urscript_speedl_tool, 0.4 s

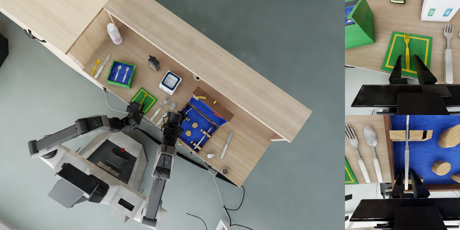R 28 1438 110, 21 95 23, 78 -2 -63, 17. L -181 1475 238, 34 56 76, 90 4 -43, 29. Camera 1499, 0 99 12, 100 0 0

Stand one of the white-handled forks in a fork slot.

speedl(in_tool([0.000, -0.001, -0.036, 0.00, 0.00, 0.00]), a=5) # right
rq_move(212) # right
speedl(in_tool([-0.009, 0.001, 0.016, 0.00, 0.00, 0.00]), a=5) # left
rq_move(191) # left
